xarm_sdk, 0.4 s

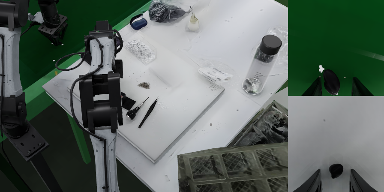R 325 176 14, 9 11 -99, 77 -64 0, 34. L 326 489 -18, 0 0 -100, 94 35 0, 35. Camera -75 -420 960, 39 41 -82, 72 -69 0
right.set_servo_cartesian([325.1, 175.7, 14.0, -179.9, -8.5, 50.0])
right.set_gripper_position(296)
left.set_servo_cartesian([326.0, 488.5, -18.5, 180.0, -0.1, 110.3])
left.set_gripper_position(301)

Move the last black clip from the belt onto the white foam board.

right.set_servo_cartesian([328.6, 179.5, 8.9, -179.9, -9.9, 50.0])
right.set_gripper_position(289)
left.set_servo_cartesian([321.1, 484.8, -24.4, 180.7, 0.3, 110.2])
left.set_gripper_position(304)
